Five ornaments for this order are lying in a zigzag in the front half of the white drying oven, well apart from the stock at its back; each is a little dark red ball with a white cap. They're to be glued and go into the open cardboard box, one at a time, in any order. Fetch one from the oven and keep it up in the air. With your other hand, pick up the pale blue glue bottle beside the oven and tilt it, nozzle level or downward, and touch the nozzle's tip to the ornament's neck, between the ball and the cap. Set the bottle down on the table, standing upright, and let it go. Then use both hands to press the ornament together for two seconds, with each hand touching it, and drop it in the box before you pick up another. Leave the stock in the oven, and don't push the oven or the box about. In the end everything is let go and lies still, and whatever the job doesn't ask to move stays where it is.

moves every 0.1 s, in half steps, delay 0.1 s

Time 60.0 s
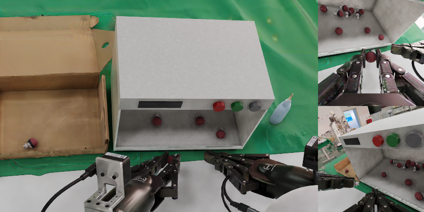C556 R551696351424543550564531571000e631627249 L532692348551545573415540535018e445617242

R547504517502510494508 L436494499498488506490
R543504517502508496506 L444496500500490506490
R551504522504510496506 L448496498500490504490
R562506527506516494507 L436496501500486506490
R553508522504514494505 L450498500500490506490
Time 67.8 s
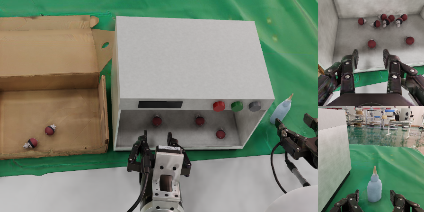C556 R604707383478544587597499525068e616633248 L527702365505548588400501505043e477635248

L499510514500502500500
L499506514
L497506512
L497510510500500502500
L499508510
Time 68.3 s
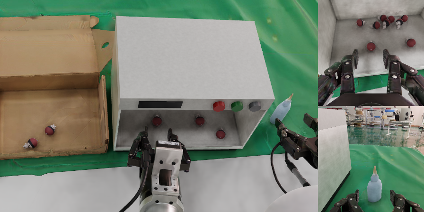C556 R604707383478544587597499525068e616633248 L528703368506548588400501506043e477636250

L501508510
L499508512502502500500
L499504508
L498504502
hold
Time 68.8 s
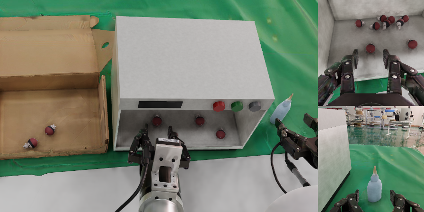C556 R604707383478544587597499525068e616633248 L528704370506547588400501507043e478636252

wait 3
L500504506
L499508514
L500514524
L502518530
R500504506 L502518532
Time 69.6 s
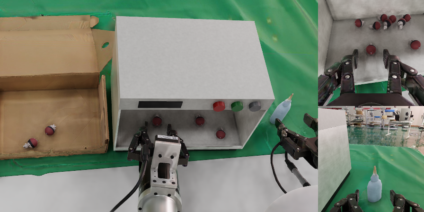C556 R604707383478544587597499525068e616633248 L528707374507547588400501507043e480636255

R499508514 L500516530
R494508522 L498512524
R490510523 L499508518
R490510523 L501504510500500502465
R490510521 L502500504500500500465
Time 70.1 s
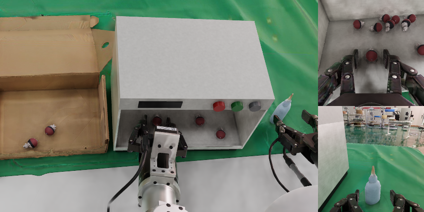C556 R604709387478545587597498525068e615634252 L528710379506547588400501507043e483636259

R490508521 L500500500500500500475
R489506519 L498500500500500500491
R491506515 L500500500500500500491
R491506513 L498500500500500500491
R493506512 L499488492
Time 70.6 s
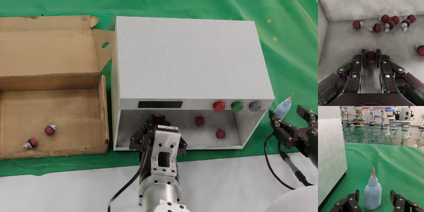C556 R603712392479545587597498525068e613634259 L528710380506547588400500507019e483636260

R491502509 L497478484
R493500508 L499480484
R494500504500500502460 L499482488
R494500502500500502460 L499484488
R494500500500500500460 L497488490
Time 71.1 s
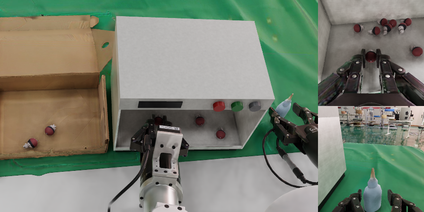C556 R603712394479545587597499525058e612635261 L529706377507547588400500507019e481636257

R494500500500500500471 L499490490
R494500500500500500473 L497490492
R494500498500498502473 L499490492
R496500498500498502473 L497492492
L498494494
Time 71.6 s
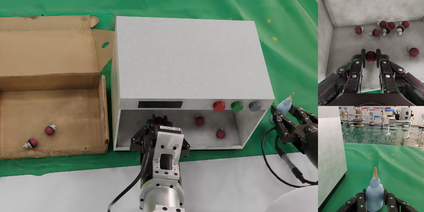C556 R602712394478545587597499525038e612635261 L528703375507547588400500507019e479636255

L498498496
hold
L498502498
L496502498
hold
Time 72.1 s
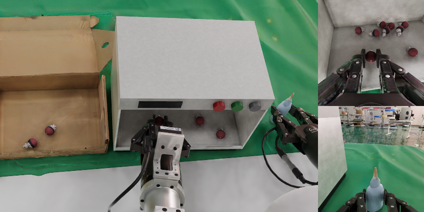C556 R602712394478545587597499525037e612635261 L528702375507547588400500507019e478636254

hold
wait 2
R500486500503504492490 L501496492
R500474498503506486490 L499490484498500498490
R493462487503508480490 L500486472
R493458481506510474490 L498480468500500496490
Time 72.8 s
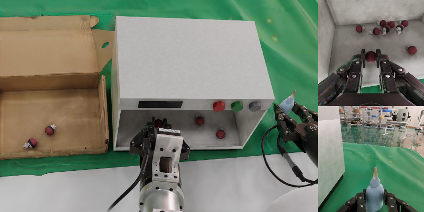C556 R603710394482545588597495522037e611635258 L528701373507547588400501507019e477636253

R485458465506508466490 L501482464
R481464453503508464490e543484455 L501482466500502496490
R472472440499500462490e539482461 L502482466498504496490
R469474438499494460490 L501482466498502496490
R472478438499490464490 L504484466498502494490
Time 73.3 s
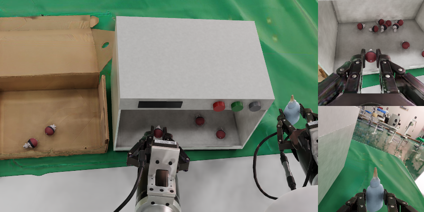C556 R601700384504544590591461515037e617631245 L527696364509548587400504508019e472634246

R478482438497486466490 L506486466498502494490
R482482441499482466490 L506488468499502492490
R482484445498480468490 L508490469499504492490
R482488449498476468490 L508492469499504492490
R481486455498474470490 L510492469497504490490
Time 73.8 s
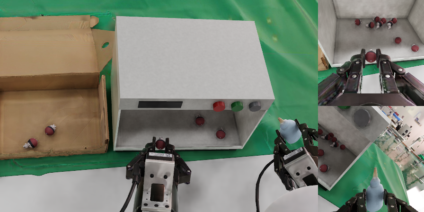C556 R596696369504544590570435528037e620627234 L528694356513548586401511509019e467631241

R479490456498474470490 L512496469497504490490
R475488462500474472490 L510496471497504490490e488488477
R472490466502474470490 L510498471497504492490
R472490470502472470490 L508498475497502492490
R468492474502472472490 L510498477497504490490
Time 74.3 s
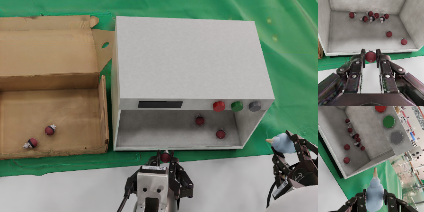C556 R590693360495544590541419542037e628622230 L530693349520550584403520511019e463628236

R466490477502472472490 L510496479497504490490
R459492481502472472490 L508498478497502492490
R459492485504472474490 L512498479495502492490
R452494492506472474490 L509500481495504492490
R450494496506474472490 L509498483497504492490
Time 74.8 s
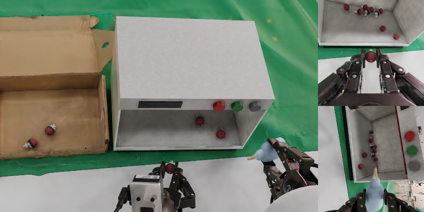C556 R580692355483544588507411546037e633619230 L532693343526551582405529512019e459625234

R448494502508476473490 L509500481496502494490
R447492506508476477490 L509500483496502494490
R451494508508480478490 L509500483497502492490
R453494509508482478490 L507500484496502494490
R455496507506484478490 L507498486498502496490
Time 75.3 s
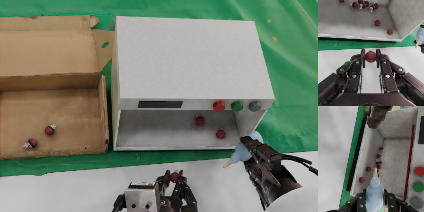C556 R569691355475544586478411540037e633621234 L534693339531552580407535513019e456623232

R457496507507484480490 L507498486498502494490
R459492507507486484490 L507500486496502496490
R464498503505488484490 L505500488496502496490
R466496503505490484490 L507498490
R468496502505492486490 L505500490498502498490
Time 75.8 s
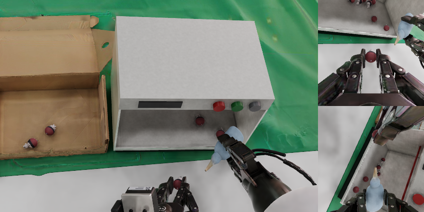C556 R559691356471545585458415530037e631624238 L535693336534553578409540513019e455622231

R480496503504496494490 L502500494
R484498499502496494490 L502498496500502498490
R482500497503494492490 L504498494
R484496499502496494490 L502500496498502498490
R488496499502498494490
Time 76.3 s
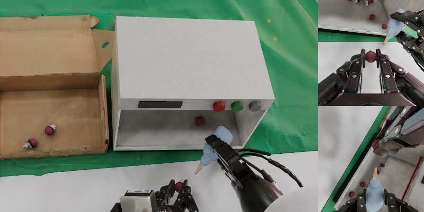C556 R553692355470545584448418525037e628626240 L536693334536553577410542513019e454621231

R488498497502498496490
R486498497502498496490
R488500495502498494490
R488498495502498494490
R492498497
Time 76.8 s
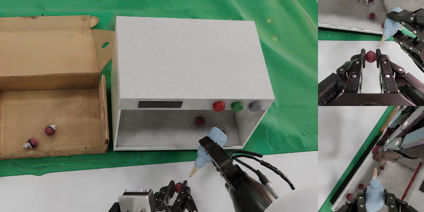C556 R550692354470545584444420522037e626627240 L536693334536553576410542513019e453621231

hold
hold
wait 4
R494500498
R490500493
R490500493
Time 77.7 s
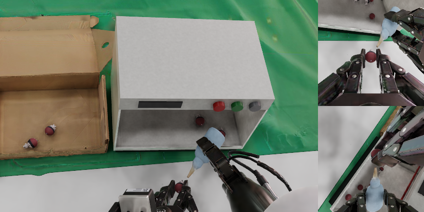C556 R549691353470545584443421522037e625627239 L536693334537553576410542513019e453621231

R495504492
R495504490
R495504490
R495504490
R495504490
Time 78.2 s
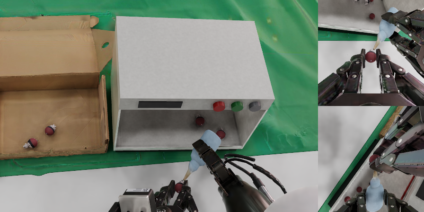C556 R547691352470545584443421522037e624628238 L536693334537553576410542513019e453621231

R497504492
R498502496
R500502496
R500502496
R498502496
R498502498
R500502498
R507500509
R515498519
R528494524500502506490
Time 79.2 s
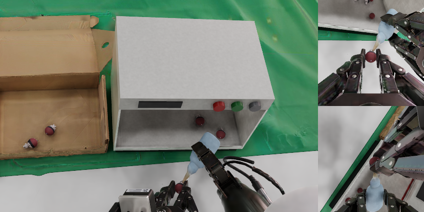C556 R547692351470545584443421523037e624627238 L536693334537553576410543513019e453621231

R538490525497508514490
R553492520492514522490
R557494514490516527490
R564498509490518527490
R562498507488518529490
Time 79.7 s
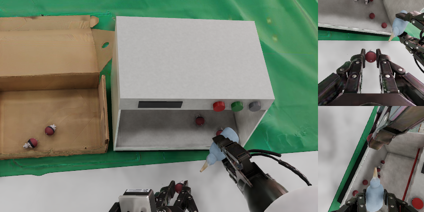C556 R556691355470546584459415532037e630625239 L536693334537553576410543513019e453621231

R560498504488518529490
R562496507488520527490
R558498506488520527490 L500500502504504504490
R555498512488520529490 L500500502505508508490
R553502516488520529490 L498506502507512513490
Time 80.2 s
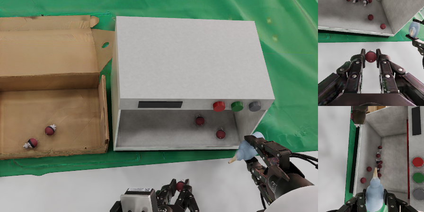C556 R572692356473548583494413549037e637619236 L537692335537552577410541516019e453620232

R551500520490520529490 L498506504509516515490
R546502523490520529490 L498506506511518519490
R548506528488520527490 L497504508512520521490
R544504535490520527490 L498504506512522521490
R541502541494520528490 L495506508512522521490
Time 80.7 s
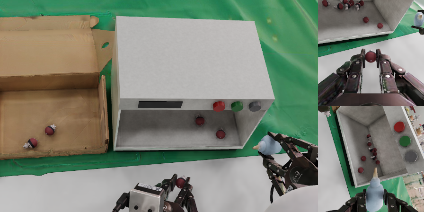C556 R583694360474551582528423557037e641617237 L537692337541551576409524534019e450619236

R537504543494522530490 L497506508514520521490
R537506545492522531490 L497504508514520521490
R532506553494520532490 L498506506514520521490
R534506557496520530490 L495504510514520521490
R532508556496522530490 L496508506514520521490
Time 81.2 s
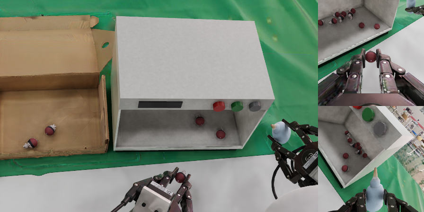C556 R591696370475550583559440554037e640619242 L537691339546548574415501553019e447618240

R528508556496520530490 L495506508514520521490
R524508554498518530490 L496508506514520521490
R524506552498518528490 L495504508515520519490
R525510548496518528490 L493506508515520519490
R523508548496518526490 L493506510516520521490
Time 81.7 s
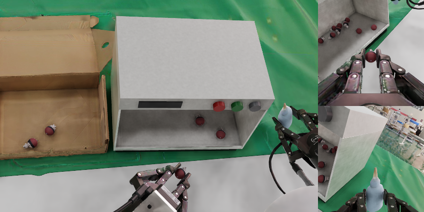C556 R596699381476548585580460545037e637624248 L538691341551547572427480565019e445616243

R521510544498516526490 L493506510517520519490
R517510541498514526490 L495506508517520519490
R517514535496516524490 L491508509516518521490
R514514533496514522490 L495506510517518519490
R506518523497512520490 L495506508517518519490
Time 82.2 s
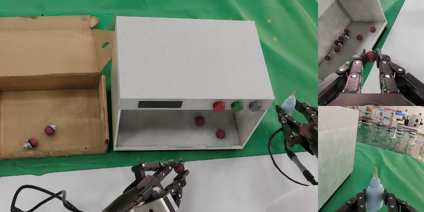C556 R601704390477546586593484533037e632627256 L538691344557544569447454572019e443615247

R507520517497510518490 L493508508517518519490
R501510510499506512490 L494506504509510511490
R505508510500506506490 L494506504506506506490
R501510510499506508490 L498504502507508509490
R501508508500504506490 L494504504505506508490e500502498
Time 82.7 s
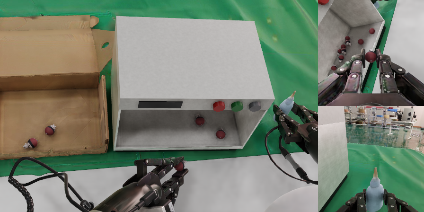C556 R602709392478545586596496527037e629629260 L539691345560543567462441571019e441614251

R504506506 L496504502504504504490
R503504508502502504490 L496504502504502504490
R501506508 L498504502504504504490
R504506506
R502506506 L496504500
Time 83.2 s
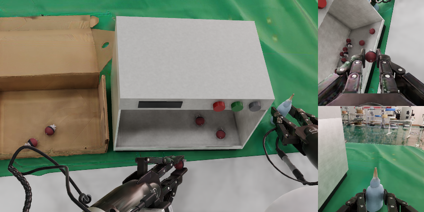C556 R602712393478545586597499525037e626630261 L539691345561543567467437570019e441614252

R502502506 L494504500e503504488
R504502504 L496504500e505504486
R504502502 L498504500
R504502502500502498530
R504502502500502498530
